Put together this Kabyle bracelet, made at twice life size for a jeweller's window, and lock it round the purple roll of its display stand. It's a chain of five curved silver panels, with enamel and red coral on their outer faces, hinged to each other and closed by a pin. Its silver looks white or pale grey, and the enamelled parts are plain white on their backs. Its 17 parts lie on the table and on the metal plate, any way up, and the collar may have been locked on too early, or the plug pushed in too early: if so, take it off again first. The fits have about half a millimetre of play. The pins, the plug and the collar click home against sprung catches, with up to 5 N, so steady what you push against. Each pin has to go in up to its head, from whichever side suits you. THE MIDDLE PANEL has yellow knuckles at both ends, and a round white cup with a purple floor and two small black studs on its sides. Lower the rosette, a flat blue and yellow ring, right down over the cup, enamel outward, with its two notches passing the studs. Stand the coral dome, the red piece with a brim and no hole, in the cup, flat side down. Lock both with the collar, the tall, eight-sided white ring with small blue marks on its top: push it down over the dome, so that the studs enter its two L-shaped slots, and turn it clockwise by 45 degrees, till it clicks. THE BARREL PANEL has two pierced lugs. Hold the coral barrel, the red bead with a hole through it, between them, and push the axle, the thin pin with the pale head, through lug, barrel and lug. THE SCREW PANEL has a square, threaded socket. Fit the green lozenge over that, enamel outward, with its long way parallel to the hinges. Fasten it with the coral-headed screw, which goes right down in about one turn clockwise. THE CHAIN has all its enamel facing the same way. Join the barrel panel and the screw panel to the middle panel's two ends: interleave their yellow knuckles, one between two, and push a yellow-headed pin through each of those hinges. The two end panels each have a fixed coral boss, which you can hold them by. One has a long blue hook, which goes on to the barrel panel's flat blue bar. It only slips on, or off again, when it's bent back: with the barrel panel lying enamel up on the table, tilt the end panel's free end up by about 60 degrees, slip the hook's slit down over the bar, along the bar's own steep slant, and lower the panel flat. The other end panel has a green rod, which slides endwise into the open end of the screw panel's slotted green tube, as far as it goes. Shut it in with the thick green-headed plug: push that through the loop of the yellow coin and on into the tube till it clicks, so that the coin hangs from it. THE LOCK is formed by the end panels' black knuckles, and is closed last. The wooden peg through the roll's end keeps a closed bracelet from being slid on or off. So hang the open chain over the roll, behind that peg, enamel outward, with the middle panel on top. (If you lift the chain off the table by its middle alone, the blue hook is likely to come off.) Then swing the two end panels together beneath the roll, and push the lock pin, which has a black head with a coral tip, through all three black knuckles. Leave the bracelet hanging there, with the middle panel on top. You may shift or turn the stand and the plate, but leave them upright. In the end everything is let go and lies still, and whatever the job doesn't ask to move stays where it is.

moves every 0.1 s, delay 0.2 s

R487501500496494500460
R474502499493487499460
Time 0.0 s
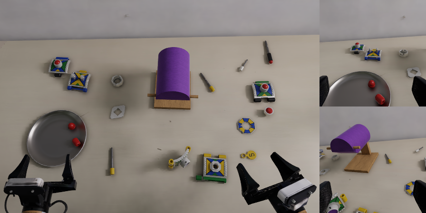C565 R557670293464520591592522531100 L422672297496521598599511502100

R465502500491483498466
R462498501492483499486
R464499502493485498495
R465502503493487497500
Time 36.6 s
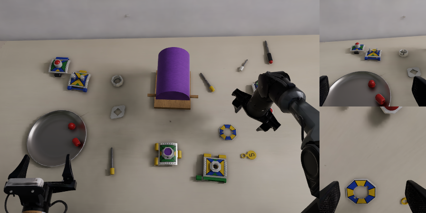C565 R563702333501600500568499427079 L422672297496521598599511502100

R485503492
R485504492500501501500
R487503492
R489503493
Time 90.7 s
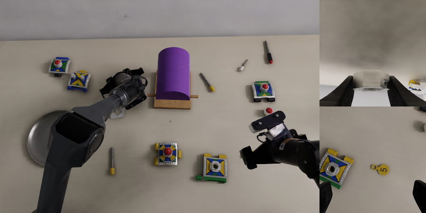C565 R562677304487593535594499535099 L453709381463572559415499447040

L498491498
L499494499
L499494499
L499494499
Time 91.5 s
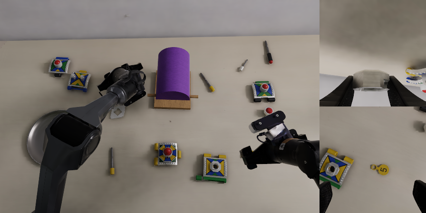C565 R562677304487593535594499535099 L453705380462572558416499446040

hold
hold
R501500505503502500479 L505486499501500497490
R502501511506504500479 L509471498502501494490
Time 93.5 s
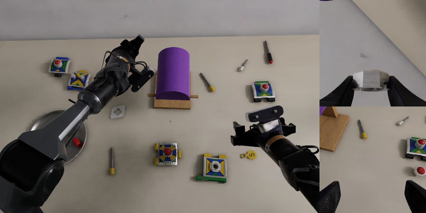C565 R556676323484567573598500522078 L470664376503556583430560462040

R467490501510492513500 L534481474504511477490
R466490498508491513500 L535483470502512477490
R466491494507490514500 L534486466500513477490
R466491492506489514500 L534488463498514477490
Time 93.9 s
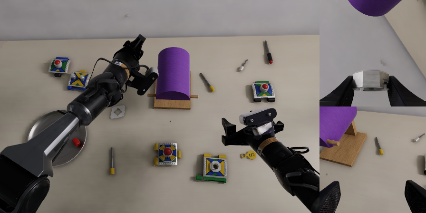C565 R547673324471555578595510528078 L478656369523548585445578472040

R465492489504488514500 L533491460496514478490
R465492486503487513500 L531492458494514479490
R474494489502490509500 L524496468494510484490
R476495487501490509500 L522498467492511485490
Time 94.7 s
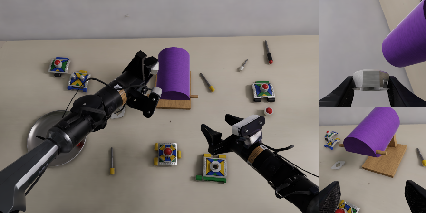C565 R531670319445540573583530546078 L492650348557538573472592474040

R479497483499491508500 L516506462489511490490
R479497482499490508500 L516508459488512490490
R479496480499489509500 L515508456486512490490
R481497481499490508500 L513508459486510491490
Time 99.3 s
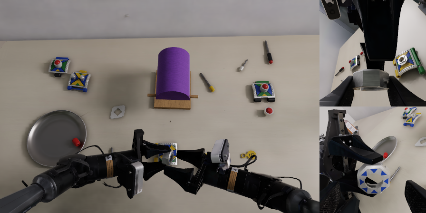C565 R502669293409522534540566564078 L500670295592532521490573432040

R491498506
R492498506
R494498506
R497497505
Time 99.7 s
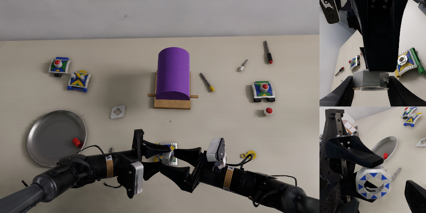C565 R500670294409522534540566564078 L500670295592532521490573432040

R498497504
R498497503
R498497503
R499497503
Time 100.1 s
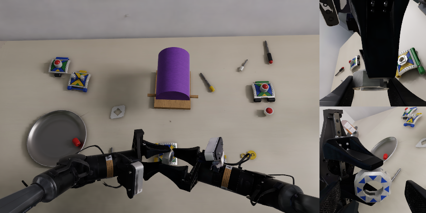C565 R499670294409522535540566564078 L500670295592532521490573432040

R499497503
R499498502
hold
hold
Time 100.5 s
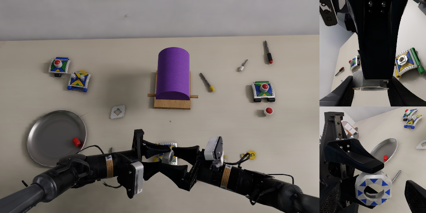C565 R499669295409521535540565565078 L500670295592532521490573432040

hold
hold
R500500499501500500460
R500500500501500500460
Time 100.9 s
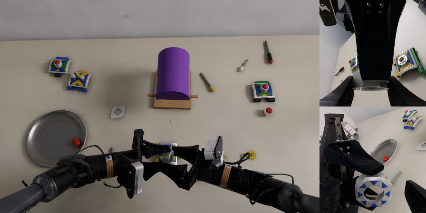C565 R499669295409521535540565565078 L500670295592532521490573432040

R500500500500500500460
R501501500500500500460
R500500499500500500461
R500500499500500500461
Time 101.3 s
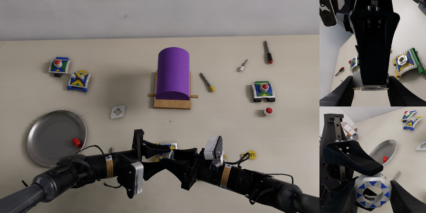C565 R499669295409521536540565565040 L500670295592532521490573432040

R500500499500500500461
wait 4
L500500500500500500520
L500500500500500500520
L500500500500500500518
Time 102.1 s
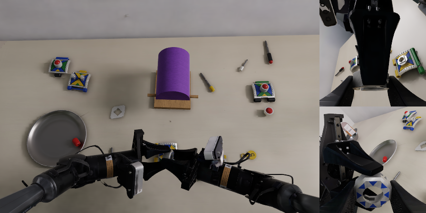C565 R499669295409521536540565565040 L500670295592532521490573433041

hold
hold
hold
hold
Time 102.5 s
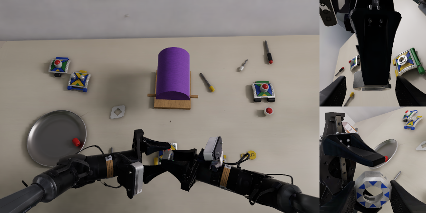C565 R499669295409521536540565565040 L500670295592532521490573433059

L494498499
L489496497
L485495495
L482493494
L483493493
L484494493
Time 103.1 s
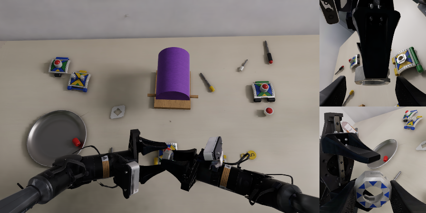C565 R499669295409521536540565565040 L496669294592532521490572432059

L487495494
L488496494
L490496495
L490496495
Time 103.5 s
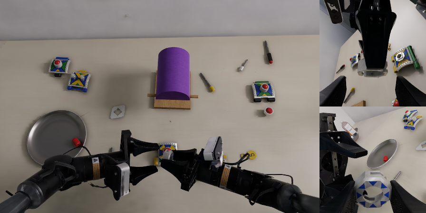C565 R499669295409521536540565565040 L492668293593532521491572432059

L490497495
L491497495
L494498496
L497499497
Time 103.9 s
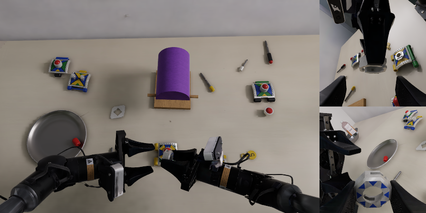C565 R499669295409521536540565565040 L489667293593531521491572432059

L498500497
L498500498
L498500498
L499499498
hold
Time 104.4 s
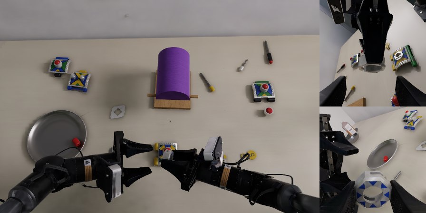C565 R499669295409521536540565565040 L489667292593532520490573432059

hold
hold
hold
R499505514502503494490
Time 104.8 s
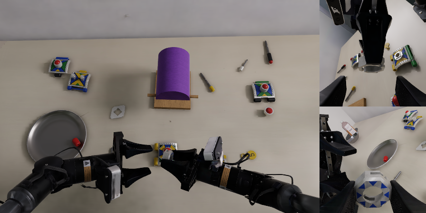C565 R499669295409521536540565565040 L489666292593532520490573432059

R498510529504507488490
R498509529505507489490
R498512535505508486490
R498514538505508483490
R498511530504507486490
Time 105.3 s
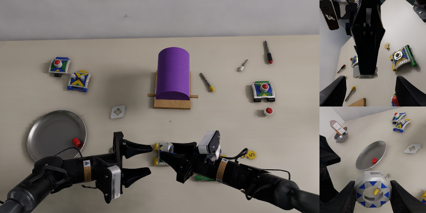C565 R499671302414529542551558564040 L489666292593532520490573432059

R500512531503507485490
R501514534502508482490
R502516538502508479490 L511498494505504503500
R504517537501508477490 L523497487511508504500
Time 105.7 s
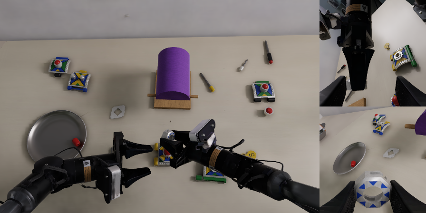C565 R500675313425541551566546560040 L489666292593532520490573432059

R506517532499507476490 L531494480515511505500
R506516529497506476490 L534489480517511504500
R507515523495504476490 L534487478516510503500
R507514518493503477490 L533486475516510502500
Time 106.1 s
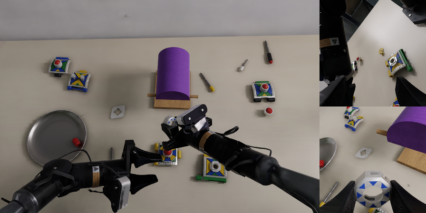C565 R502680325442558557580528553040 L496667285593535513478579443059

R504511510494502483490 L523488483512507501500
R504510505493500484490 L521490483512506502500
R504509501491499483490 L522490479512506503500
R503509496488497481490 L523494487515503507540
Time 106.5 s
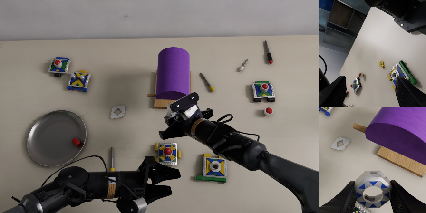C565 R504683330458573554586514548040 L504665277593537507469585458059

R501510491485496480490 L521498500517498510540
R499512486484494480490 L516504517517492513526
R498514482484493481490 L512510528515488515506
R496516478484491482490 L507513532512487514500
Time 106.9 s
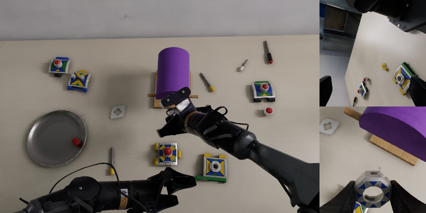C565 R505685328473587542587504549040 L510664274589544513460588474098

R494518476483490482490 L503513531511488514500
R492519472483489483490 L499516528509489516500
R490520468483488484490 L495519526508489519500
R490521465483487485490 L491522522506490522500
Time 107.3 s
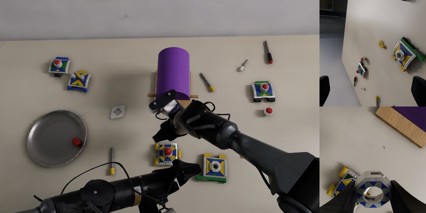C565 R504690322487596523583498556040 L511668283578554531451584478098

R491521465483487486490 L487524517504491524500
R494526474488490490490 L485525510501493525500
R496528484493494494490 L484523506501495524500
R498522493497497497490 L489516502500497517500
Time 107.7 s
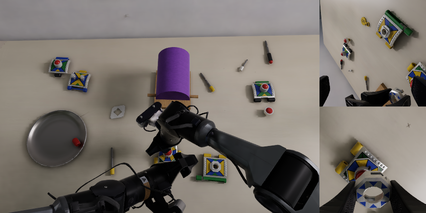C565 R501697312499600505575498566040 L507675290560568542434571477098

R499514497498498498490 L489515499499497516500
R499507497 L490514498499498516500
R499505497 L490514497498499516500
R499504498 L494510497499500511500
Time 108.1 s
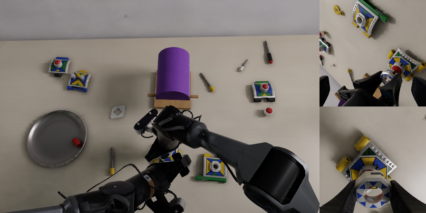C565 R500702311501600502574498568040 L502680290544578544423558474098

R499503498 L495508496498500509500
R499503498 L496506496498501508500
R499501499 L496506495498501509500
L496507495498501509500
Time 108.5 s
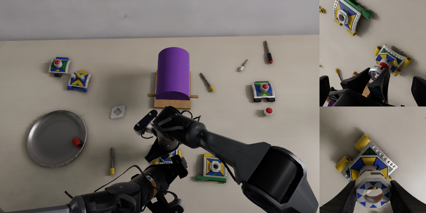C565 R500703310501600502573498568040 L499682290535583543417549472098

L496507495499501509500
L495507495499501509500
L497505496499501507500
L500503497499501505500
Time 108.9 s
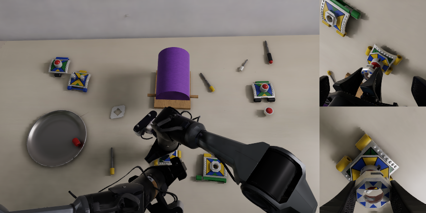C565 R500703310501600501573498569040 L497684288528586542413541472098

L502502498
L503501498
L503501498
L503501498
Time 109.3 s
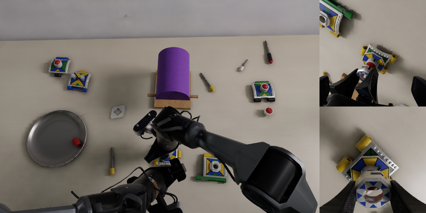C565 R500703310501600502573498569040 L496685288525587542412539472098

L502501499
hold
hold
hold
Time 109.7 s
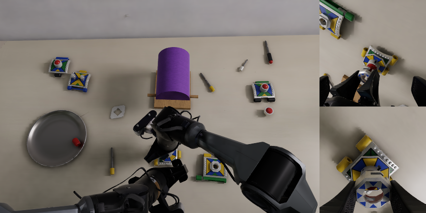C565 R500703310501600502573498569040 L497685288525588541412538473098

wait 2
R500503499
R500506499
R500507498
R500509498
R501511497
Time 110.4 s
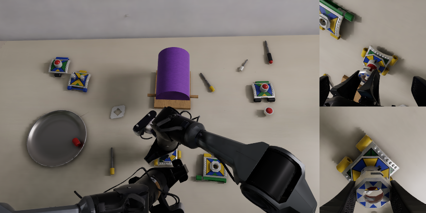C565 R500703310501600502573498569040 L497685288525588541411538473098

R502510497499500500490
R503508497
R502505498
R503504499
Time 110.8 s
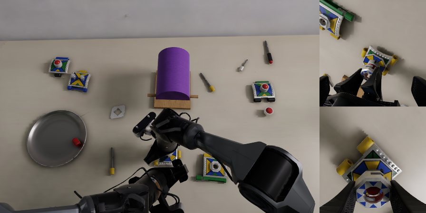C565 R499705310501600501572499569040 L497685288525588541411538473098

R503504499
R503503499
R502503499
R502502499
hold
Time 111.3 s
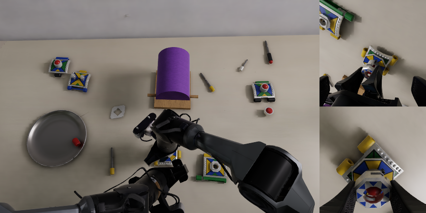C565 R500706309501600501572499569040 L497685288525588541411538473098

hold
hold
hold
R500499501
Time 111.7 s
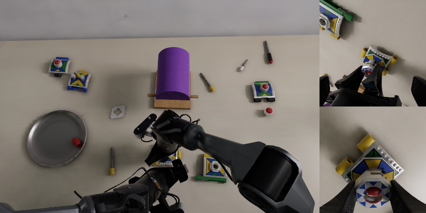C565 R500706309501600501572499569040 L497685288525588541411538473098

R500499502
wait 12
R499503500
R499506500
R500508500
R500509500
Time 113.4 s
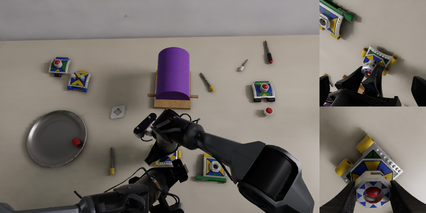C565 R500707309501600501572499569040 L497685288525588541411538473098

R500510500
R500511499
R501509499
R501506499
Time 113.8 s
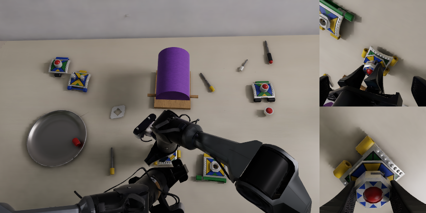C565 R499709310501600501572499569040 L497685288525588541411538473098

R502505498
R502505498
R502505498
R502505498
R502504498
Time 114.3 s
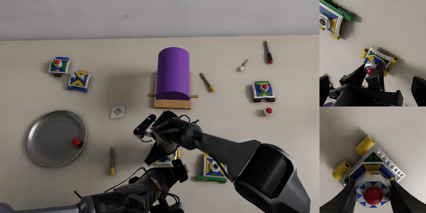C565 R499709310501600501572499569040 L497685288525588541411538473098

R502503498
R502502498
R502502498
R500500500
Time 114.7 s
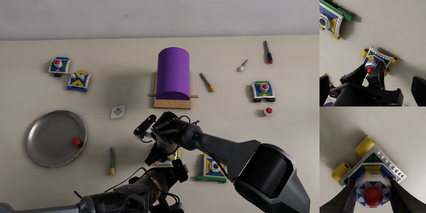C565 R499710310500600501572499569040 L497685288525588541411538473098

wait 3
R502500499
R503503497499500498490
R504506496498500498490
R506509495497500497490
R507512494497500496490
R509514493496500496490
R510516492496500495490
R512518491495500494490
R512520491496517494490
R511522491496535494490
R511523491496549494490
R512524490497554494490
R512524490496556494490
R511524490497556494490
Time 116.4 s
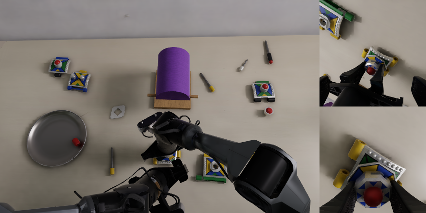C565 R500710310500600501594499534040 L497685288525588541411538473098

R511524490496539494490
R511525490496522494490
R511525490495508494490
R511526489495504494490
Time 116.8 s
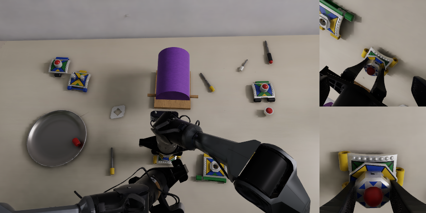C565 R500710310500600501599500489040 L497685288525588541411538473098

R500500500500500500490
hold
R502503498
R502503498
R502503498
R502504498
R502504498
R503503498
R502503498
R502504498
R502504498
R502503498
R502503498
R501502498499500499521
R500501499500500500521
R500501499500500500518
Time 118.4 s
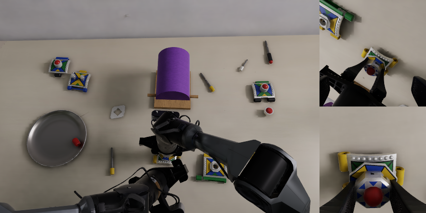C565 R500710310501600501599500488041 L497685288525588541411538473098

hold
R499486500
R499474500
R498463501
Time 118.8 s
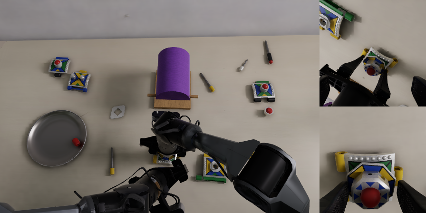C565 R500711310501600501599499488059 L497685288525588541411538473098

R497452502
R494459504502500503500
R494471504503500504500
R494481503503500503500
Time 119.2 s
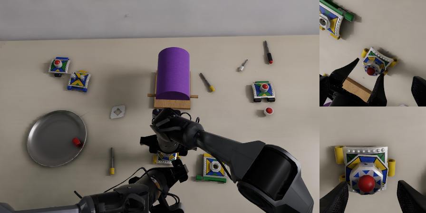C565 R501703309504600499599496488059 L497685288525588541411538473098

R495484504503500503500
R495484504503500503500
R494484503502500503500
R495487503502500503500
